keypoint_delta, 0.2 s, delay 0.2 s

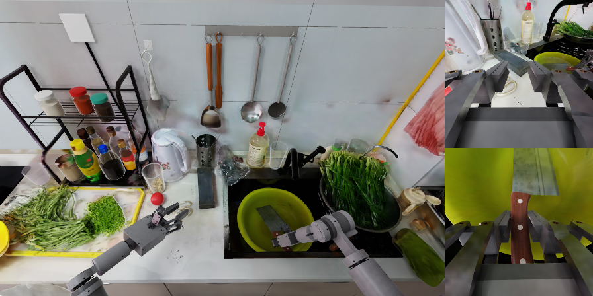R 257 908 371, -8 95 31, 96 -2 29, 26. L -148 724 408, 56 35 75, 80 0 -60, 34. Base. Camera 1016, 1 70 72, 100 -1 0

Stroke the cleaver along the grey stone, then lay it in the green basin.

R500507498523497513473498497 L500500500504500497497500503 B500500500
